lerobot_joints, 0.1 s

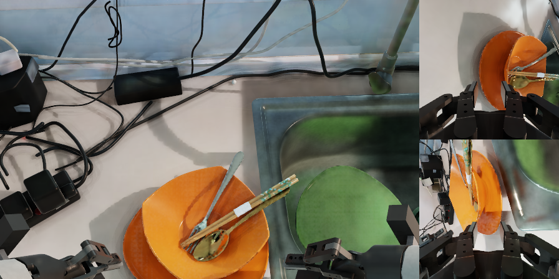R joints -220 -103 140 -105 -38 -24, 409 -163 90, 34 75 -57, -28 -50 -82, 34. L joints -203 -97 143 -172 -108 -59, 428 126 101, 40 -51 -77, 35 -69 64, 34. Camera 161 -14 776, 58 -4 -81, -9 -100 -1
{"right_j1.pos": -220.1, "right_j2.pos": -102.7, "right_j3.pos": 139.7, "right_j4.pos": -105.3, "right_j5.pos": -37.6, "right_j6.pos": -23.8, "right_grip.pos": 39, "left_j1.pos": -203.4, "left_j2.pos": -97.3, "left_j3.pos": 142.8, "left_j4.pos": -172.1, "left_j5.pos": -107.9, "left_j6.pos": -59.1, "left_grip.pos": 40}

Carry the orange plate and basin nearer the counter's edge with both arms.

{"right_j1.pos": -220.4, "right_j2.pos": -103.1, "right_j3.pos": 139.3, "right_j4.pos": -104.8, "right_j5.pos": -37.8, "right_j6.pos": -24.0, "right_grip.pos": 40, "left_j1.pos": -203.2, "left_j2.pos": -97.8, "left_j3.pos": 142.5, "left_j4.pos": -171.6, "left_j5.pos": -107.9, "left_j6.pos": -59.0, "left_grip.pos": 40}
